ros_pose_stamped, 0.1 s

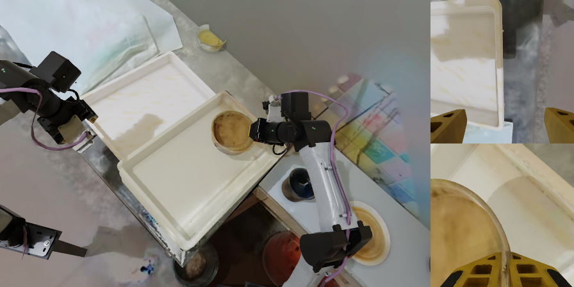R 444 -172 223, 36 38 -85, 28 -92 -29, 4. L 288 305 213, 20 -18 -96, -82 50 -27, 62. Camera 0 1 884, 48 -8 -87, 23 -95 22
right_pose: {position: {x: 0.4439, y: -0.1724, z: 0.2225}, orientation: {x: -0.956, y: -0.107, z: -0.207, w: 0.176}}
right_gripper: {position: 0.0036}
left_pose: {position: {x: 0.2877, y: 0.3054, z: 0.2131}, orientation: {x: -0.480, y: 0.866, z: -0.130, w: 0.044}}
left_gripper: {position: 0.0616}

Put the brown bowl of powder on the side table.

right_pose: {position: {x: 0.4425, y: -0.2322, z: 0.2936}, orientation: {x: -0.954, y: 0.023, z: -0.255, w: 0.154}}
right_gripper: {position: 0.0000}
left_pose: {position: {x: 0.2880, y: 0.3054, z: 0.2131}, orientation: {x: -0.480, y: 0.866, z: -0.131, w: 0.044}}
left_gripper: {position: 0.0623}
